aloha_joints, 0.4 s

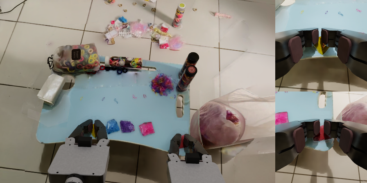R joints 112 -68 -18 86 -28 -78 -61, 429 -255 22, 71 -7 -71, -9 -100 0, 22. L joints -73 -101 147 -68 72 53 -87, 494 76 19, 72 -7 -69, -9 -100 0, 20. Torso joints 29. Base. Camera 276 -35 884, 37 -6 -93, -4 -100 5
[-1.273, -1.757, 2.571, -1.184, 1.258, 0.918, -1.512, 0.20, 1.960, -1.191, -0.310, 1.502, -0.483, -1.357, -1.070, 0.22, 0.029, 0.000, 0.000, 0.000]

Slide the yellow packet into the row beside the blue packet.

[-1.268, -1.754, 2.571, -1.213, 1.235, 0.928, -1.476, 0.20, 1.947, -1.197, -0.312, 1.505, -0.488, -1.376, -1.068, 0.22, 0.029, 0.000, 0.000, 0.000]
